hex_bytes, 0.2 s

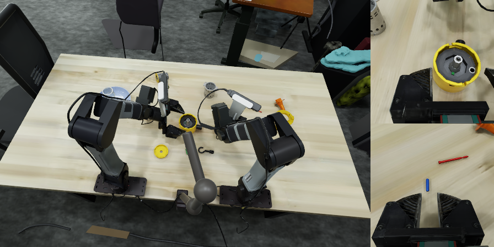R 260 801 518, 51 50 70, 81 -1 -58, 27. L 9 782 464, 87 49 5, 7 0 -100, 93. Camera 846, 2 87 50, 100 -2 0

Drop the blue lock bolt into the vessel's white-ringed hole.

7B67FF8967F37FC7F3B83800800800800800800002
